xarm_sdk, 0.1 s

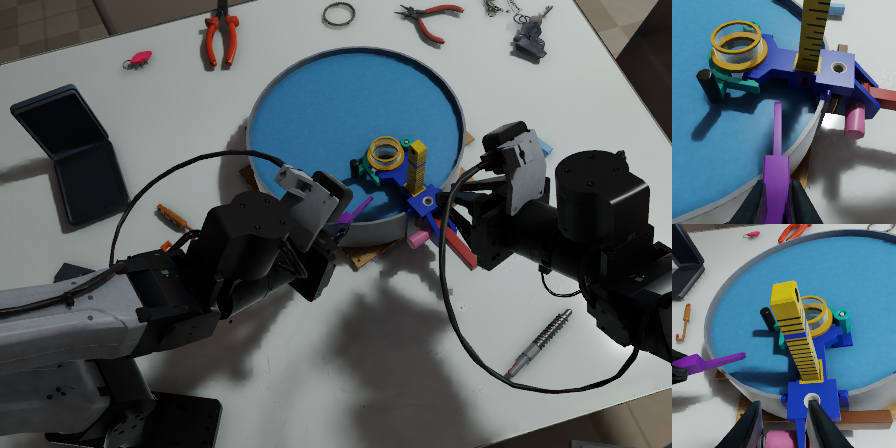R 263 -44 147, 54 74 -41, 71 -66 -25, 23. L 230 87 111, 69 -49 -54, -58 -82 0, 12. Camera -88 -1 737, 46 12 -88, 13 -99 -7
right.set_servo_cartesian([262.9, -44.5, 147.1, -147.9, -61.4, 18.1])
right.set_gripper_position(196)
left.set_servo_cartesian([230.4, 86.7, 110.9, 179.8, -57.5, -35.0])
left.set_gripper_position(100)

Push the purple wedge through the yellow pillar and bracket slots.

right.set_servo_cartesian([262.9, -44.6, 146.9, -147.9, -61.5, 18.1])
right.set_gripper_position(192)
left.set_servo_cartesian([232.9, 80.2, 103.0, 180.6, -57.2, -47.2])
left.set_gripper_position(0)
